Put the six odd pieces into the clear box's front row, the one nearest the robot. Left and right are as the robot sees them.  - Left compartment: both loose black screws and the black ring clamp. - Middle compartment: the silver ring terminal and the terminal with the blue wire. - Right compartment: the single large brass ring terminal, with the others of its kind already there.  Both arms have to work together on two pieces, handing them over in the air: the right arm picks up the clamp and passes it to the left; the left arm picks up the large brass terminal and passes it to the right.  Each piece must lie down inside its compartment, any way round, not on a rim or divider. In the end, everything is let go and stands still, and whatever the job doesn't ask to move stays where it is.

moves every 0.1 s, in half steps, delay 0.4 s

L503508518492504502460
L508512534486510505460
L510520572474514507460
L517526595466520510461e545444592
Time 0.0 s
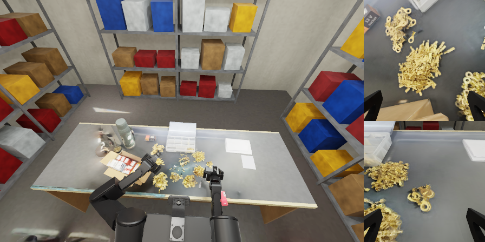C545 R555769387506537593600499494099e560780270 L442754391507581558574535443099e373729324

L510530614467518514476e560432605
L498532612465518518492
L504538608461516514500
L508542608461514514500
L506548600465510512500e638432599
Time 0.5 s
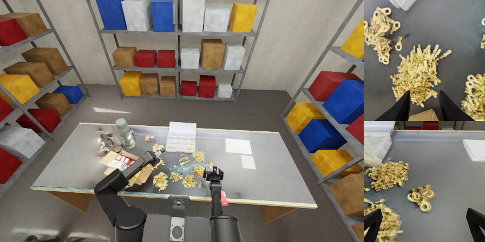C545 R555769387506537593600499494099e560780270 L446760402509592538561525425029e379723336

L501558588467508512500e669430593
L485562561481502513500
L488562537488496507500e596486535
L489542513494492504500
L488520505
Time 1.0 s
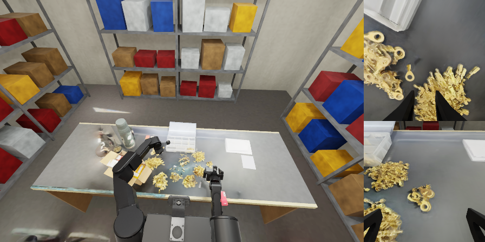C545 R555769387506537593600499494099e560780270 L449771424503600506541504409024e402711358

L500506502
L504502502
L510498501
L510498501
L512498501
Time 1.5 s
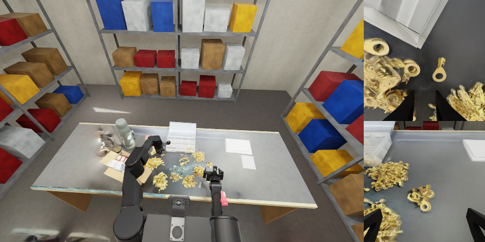C545 R555769387506537593600499494099e560780270 L447781430499600500542500409024e419708365

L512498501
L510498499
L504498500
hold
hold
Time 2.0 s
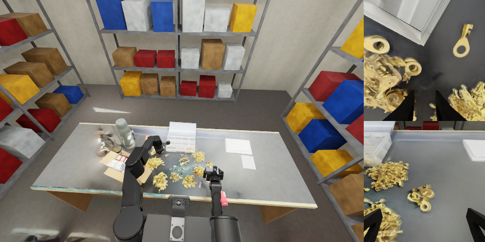C545 R555769387506537593600499494099e560780270 L447782430499600499542500409024e419708365

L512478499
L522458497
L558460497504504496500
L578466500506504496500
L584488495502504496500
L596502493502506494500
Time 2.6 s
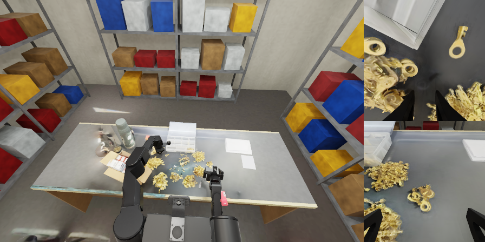C545 R555769387506537593600499494099e560780270 L448781428497600498542499409024e420708365

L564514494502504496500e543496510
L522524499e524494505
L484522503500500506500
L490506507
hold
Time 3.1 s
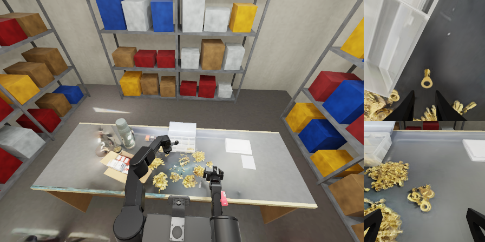C545 R555769387506537593600499494099e560780270 L466778427500600500539500408024e425708366

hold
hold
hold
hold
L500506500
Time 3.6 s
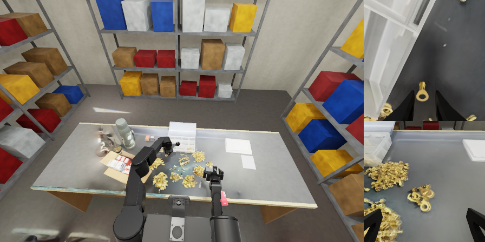C545 R555769387506537593600499494099e560780270 L467782427500600500539500408024e428708367

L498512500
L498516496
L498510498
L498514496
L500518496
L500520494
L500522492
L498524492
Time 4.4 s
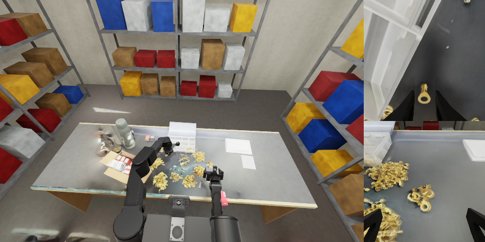C545 R555769387506537593600499494099e560780270 L467783428500600501539501408024e429708367

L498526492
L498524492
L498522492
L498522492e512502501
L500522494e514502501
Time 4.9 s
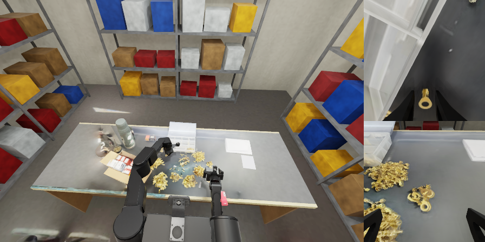C545 R555769387506537593600499494099e560780270 L467785428500600501539501408024e430709367

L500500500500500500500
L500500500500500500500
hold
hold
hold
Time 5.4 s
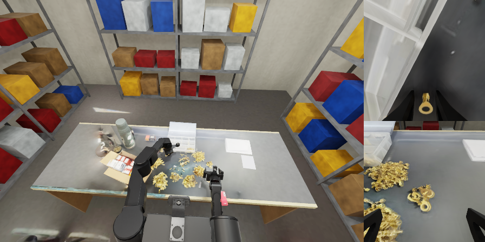C545 R555769387506537593600499494099e560780270 L467786428500600501538501408024e432708367

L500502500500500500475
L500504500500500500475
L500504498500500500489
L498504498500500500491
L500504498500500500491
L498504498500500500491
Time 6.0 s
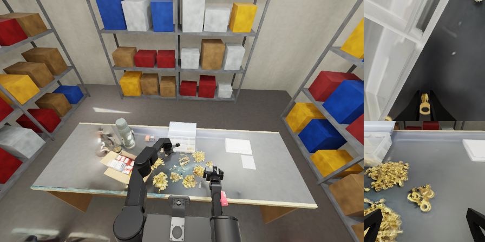C545 R555769387506537593600499494099e560780270 L467786429500600502539501408010e432708367

L498504498
L498504498
L498504498
L498504498
R488492503502490502460 L498484498500502494491
R474486503504480504460 L498464498501502486491
R458470506508462504460 L500430498506508464491
R436454510512446507472 L494406500509510447491
R437442516516442505488 L501400484513510441491
R435436526518442507500 L520406469515512441491
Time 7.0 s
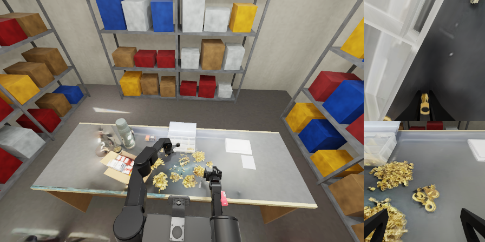C545 R553769387501537593600501499075e562779270 L468786428502600501537500407010e430708367

R437446527514444505500 L539418442513518439491
R437454527512444505500 L542438430509518441491
R435452528514444507500 L536444424509516441491
R438454529512446507500 L532436430509514441491
R435460528510444507500 L530432432511516443491
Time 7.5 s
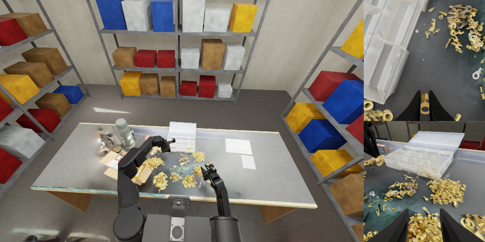C545 R532757387446523581584508553036e577774279 L474764422552585507525493403010e406708360

R435462528512444507500 L531434436511514443491
R436472530510446507500 L530434434509514443491
R430480530508444508500 L526436434509514445491
R439490527506458506500 L519448451508510456491e494556468
R450492529502472506500 L512462465506506468491e501548476
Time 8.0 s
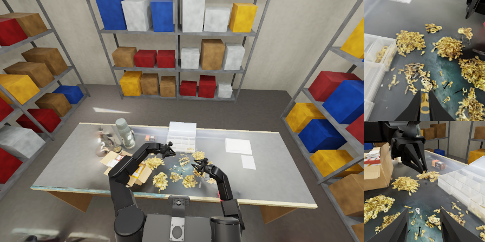C545 R512745388409507542542505591036e584765302 L486749405589545502506493400010e394719350

R471498516502482504500 L513470479503504478491
R483496519500492500500 L517476481503504486491
R491490513 L510482491504502492491
R492486508 L506490494
R492484508 L504492498
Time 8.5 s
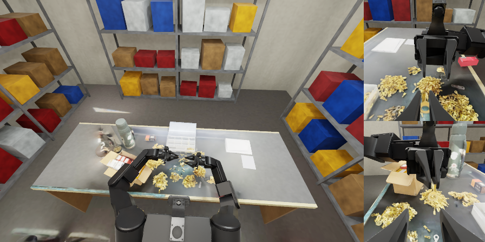C545 R500743390400500509509501600036e581756322 L490740394599514496497498400010e391729344

R492484508 L504492498
R492484508 L504492498
R492484508 L504492498
R496488506 L504494498
R498496502 L502496498
hold
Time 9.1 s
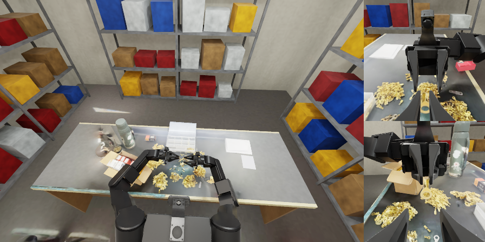C545 R499744391400501507507502600036e579755325 L492738393599510495495499400010e392731343

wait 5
R490502501
R482504499
R476504499
R478504499
R488504499
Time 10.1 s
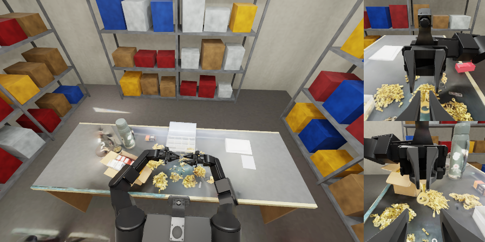C545 R498743392400500506506500600036e578754326 L492737392599509495495500400010e392731343

R492502498e502496502
R490504499e504496502
R490508495
R492500500
R490498501
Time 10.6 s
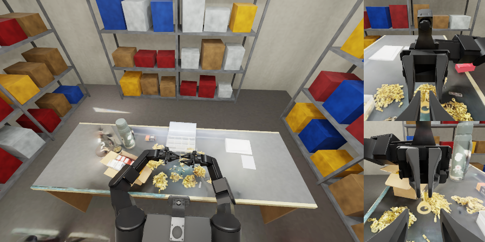C545 R493742392400499506506501600036e575755327 L492737392599509495495500400010e392731343

R486496499
R490496497
R498496498
hold
hold
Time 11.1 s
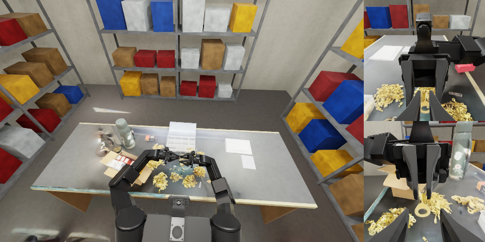C545 R490744392400500507507502600036e575755328 L492737392599509495495500400010e392731343

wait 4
R500498498502500500464
R500498498502500500464
R502498500500500500479
R502500500500500500484
R500500500500500500484
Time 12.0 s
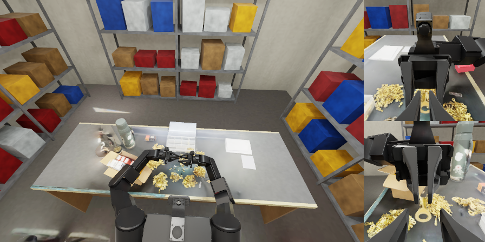C545 R489744392400500506506501600029e574755328 L492737392599509495495500400010e392731343

R500498500500500502484
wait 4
L500502500500500500518
L500502500500500500518
L500502500500500500514
hold
hold
hold
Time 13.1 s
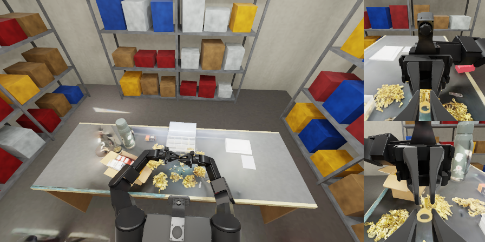C545 R489743392400500506506500600017e574755328 L492737392599509495495500400018e392731343

hold
R508502500 L488500503
R516504499 L476498503
R541510516501504484490 L454504507490488505495
R566522534504508468490 L434512510482476509495
R563522559509510451490 L450534497473466520500
R542528572509512443490 L491542482463462520500
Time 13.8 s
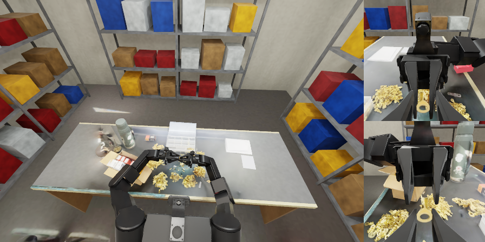C545 R490743391400500506506500600017e574754328 L492737391599508493493500400025e391731343

R526530571507512442490 L520538459465468518500
R528534567507512442490 L522530459465468514500
R530534568507512442490 L516528465465466514500
R532532570507512444490 L514530467463464516500
R528532571507512444490 L518528467463464516500
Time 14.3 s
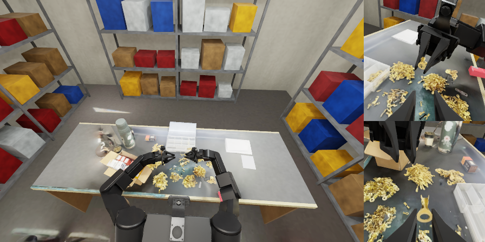C545 R501749403407535514512490599017e582744334 L484742396596520522526477406021e382730335

R518530567505512444490 L528524464465466514500
R514530565505510444490 L542520462464468510500
R518530567505510444490 L542522464464468510500
R524534565505512444490 L539522472465468512500
R523538561505512442490 L537520478465466512500
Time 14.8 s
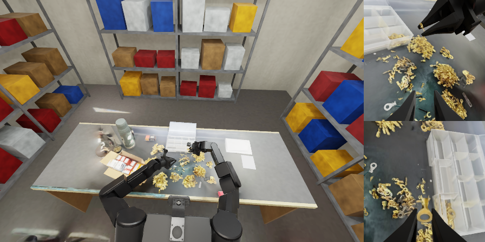C545 R511758421441576529515475596017e579729346 L484752394575546547565455439021e383735332

R514544537502508464490 L535508488469464514500
R503544520499504484490 L535508488469466514500
R510540505498502492490 L534514492469466514500
R512530501496504496490 L521516511475472511500
R504514502 L516514503481478511500
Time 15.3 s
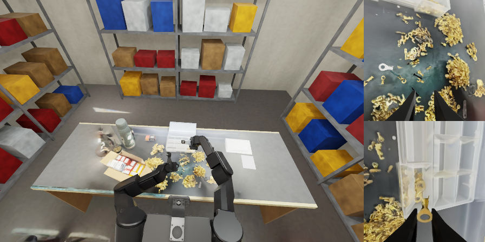C545 R516765437487591539508462592017e566716357 L488762388548573548586451488021e400742340

R502510500 L506538500476476505500e574568468
R498506498 L519556475472486500500e554556471
R496504498 L515544485484494499500
R496504498 L491502511
R496504498 L493490512
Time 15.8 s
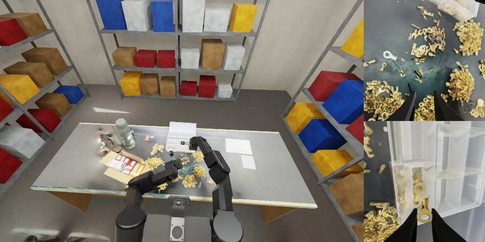C545 R518771439491592538508462592017e562715358 L492762389530585544589459520021e419744348

R496504500 L495492510
L495492510
L495492510
L494494508
L494498504
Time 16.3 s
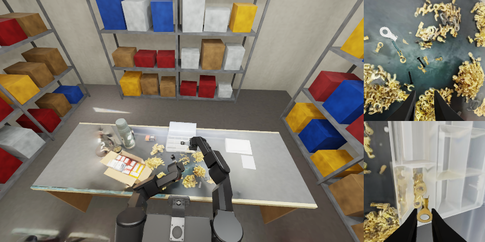C545 R517772439491592538508462592017e561715358 L495770385529589535588460527021e425752344

L496500502
L496500502
L496500502
L496500502
hold
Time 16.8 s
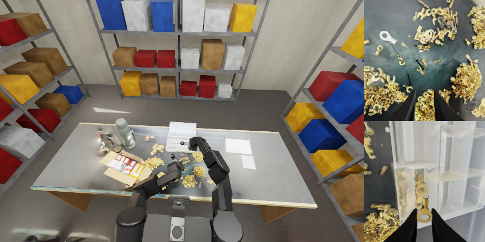C545 R517772439492592538508463592017e561715358 L495769386529588536588460527021e425751344

hold
hold
hold
L500502498500510504500
L500502498500520508500
